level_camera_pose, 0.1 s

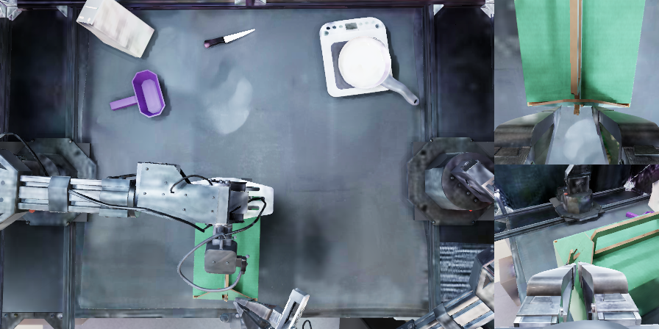R -17 662 -226, -84 37 40, 44 3 90, 0. L -36 657 -22, 0 100 0, -100 0 3, 30. Camera 852, -1 100 4, 100 1 0
R496665193416537540544503590000 L491664244500600500400500503030

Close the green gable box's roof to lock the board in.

R496666193417537541545502589000 L491663245501600500400501503030
